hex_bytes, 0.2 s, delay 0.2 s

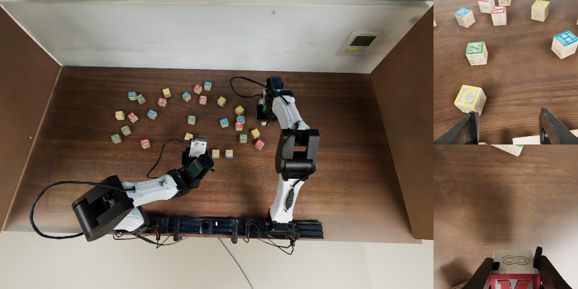R 216 877 465, 1 98 21, 100 -1 1, 30. L -77 832 314, 5 48 88, 99 10 -11, 44. Camera 933, 0 93 36, 100 0 0

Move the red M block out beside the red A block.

77C85B8627F27F781CCF47E96B684D7957298FA917
